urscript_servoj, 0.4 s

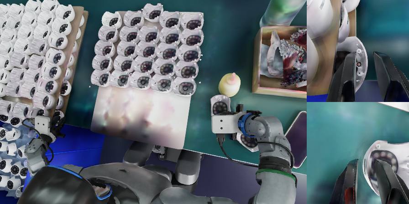R joints -28 -76 42 15 22 -29 61, 232 -216 31, 10 58 -81, 96 15 23, 20. L joints 38 35 54 -18 -19 32 -44, 141 390 38, 76 12 -64, -1 -98 -19, 21. Camera 168 -186 709, 12 29 -95, 17 -95 -27
servoj([-0.4848, -1.3331, 0.7316, 0.2660, 0.3895, -0.5126, 1.0575]) # right
rq_move(192) # right
servoj([0.6617, 0.6045, 0.9489, -0.3211, -0.3245, 0.5659, -0.7690]) # left
rq_move(190) # left

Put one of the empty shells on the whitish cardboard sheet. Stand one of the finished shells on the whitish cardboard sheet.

servoj([-0.4757, -1.3350, 0.7315, 0.2568, 0.3907, -0.5163, 1.0471]) # right
rq_move(255) # right
servoj([0.6603, 0.6046, 0.9497, -0.3369, -0.3220, 0.5829, -0.7560]) # left
rq_move(255) # left
